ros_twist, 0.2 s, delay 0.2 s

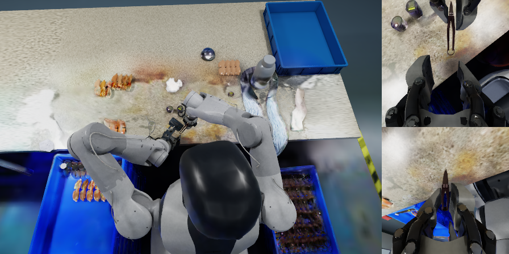R 474 61 95, 3 19 -98, -60 -78 -17, 12. L 409 121 115, 65 -36 -67, -60 -79 -16, 38. Camera -42 47 1202, 41 0 -91, -4 -100 -1

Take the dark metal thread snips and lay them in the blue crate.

right_twist: {linear: {x: -0.003, y: 0.005, z: 0.001}, angular: {x: 0.03, y: 0.02, z: -0.01}}
right_gripper: {position: 0.000}
left_twist: {linear: {x: 0.001, y: -0.026, z: 0.000}, angular: {x: 0.01, y: -0.03, z: -0.04}}
left_gripper: {position: 0.037}
